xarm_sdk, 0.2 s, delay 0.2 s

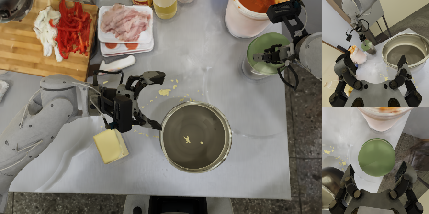R 549 -264 167, 36 15 -92, 27 -96 -5, 120. L 385 38 274, -1 -99 -14, -86 9 -51, 120. Camera 299 5 855, 13 7 -99, 1 -100 -7
right.set_servo_cartesian([548.9, -264.2, 167.0, -176.9, -22.7, 14.7])
right.set_gripper_position(847)
left.set_servo_cartesian([385.4, 38.0, 273.9, -105.8, -58.0, -167.3])
left.set_gripper_position(843)

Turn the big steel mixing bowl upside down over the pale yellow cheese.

right.set_servo_cartesian([492.1, -244.8, 218.8, -169.7, -31.2, 23.6])
right.set_gripper_position(850)
left.set_servo_cartesian([400.0, 14.3, 258.1, -104.0, -65.8, -170.5])
left.set_gripper_position(849)
